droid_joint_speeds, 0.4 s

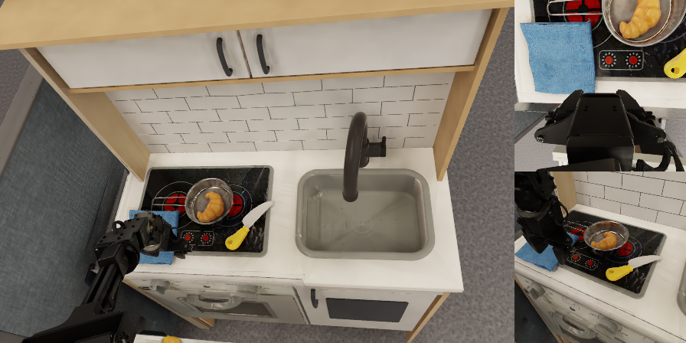R joints 20 -10 48 7 41 13, 217 85 128, 16 12 -98, 4 -99 -12, 43. Camera 1 -237 808, 48 23 -85, 13 -97 -19

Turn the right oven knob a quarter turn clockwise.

[-0.81, -0.49, 0.52, 0.71, -0.06, -1.29, 0.25]
